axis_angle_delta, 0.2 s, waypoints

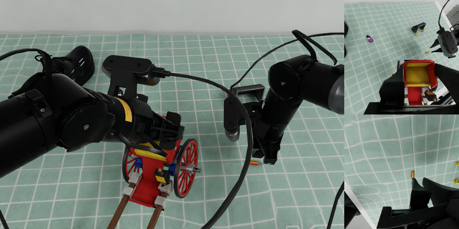R 332 -142 66, 2 1 -100, 99 -14 1, 22. L 290 75 201, 48 -37 -80, -37 -91 20, 72. Camera 12 52 577, 63 -1 -77, -1 -100 1

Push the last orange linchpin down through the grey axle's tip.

right position: -0.1 -0.3 -0.1; rotation: -0.27 0.84 -0.47 0.9; gripper: 2.2
left position: 0.0 0.0 0.0; rotation: -0.97 0.09 0.23 0.1; gripper: 3.1
